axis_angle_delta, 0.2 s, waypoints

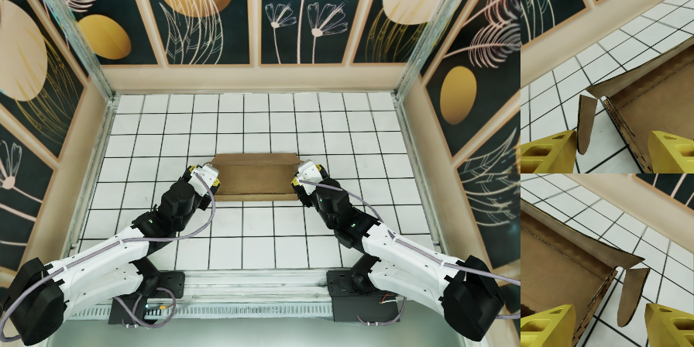R 271 -145 172, 89 28 -36, 41 -84 36, 45. L 270 141 176, 89 -28 -36, -40 -84 -36, 45. Camera -167 -8 963, 49 -1 -87, -1 -100 0

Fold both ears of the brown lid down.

right position: 0.0 0.0 0.0; rotation: 0.70 -0.71 -0.10 0.1; gripper: 4.3
left position: -0.1 -0.1 -0.1; rotation: -0.64 0.28 0.72 0.4; gripper: 4.3
